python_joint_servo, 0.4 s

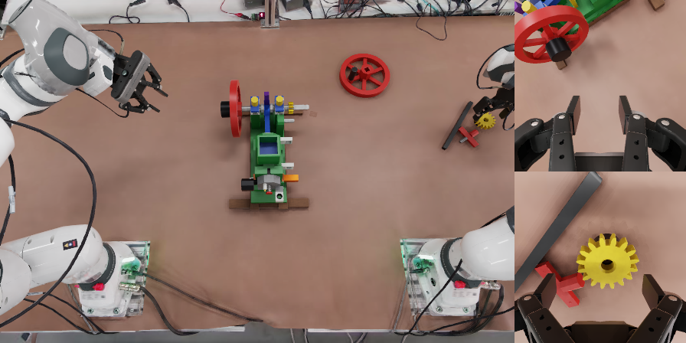R joints 1 27 -25 -120 8 134 -33, 479 -763 52, -20 -2 -98, 9 -100 0, 88. L joints 16 -21 -28 -139 -41 118 131, 423 320 300, -1 -42 -91, -86 47 -21, 43. Camera -47 30 1042, 33 2 -94, -1 -100 -3
right.servo_j([0.010, 0.467, -0.438, -2.091, 0.139, 2.347, -0.578])
right.gripper.move(0.088)
left.servo_j([0.285, -0.372, -0.483, -2.423, -0.712, 2.056, 2.283])
left.gripper.move(0.043)

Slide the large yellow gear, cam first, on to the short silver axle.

right.servo_j([-0.010, 0.474, -0.431, -2.089, 0.144, 2.369, -0.615])
